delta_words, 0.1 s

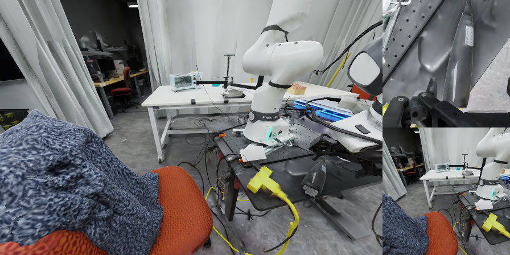R 410 303 279, 20 91 37, 73 11 -67, 88. Camera 390, -2 48 88, 100 5 0

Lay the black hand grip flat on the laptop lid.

R left 12 down 6 away 1 tipnear 1 cw 7 tipleft 1
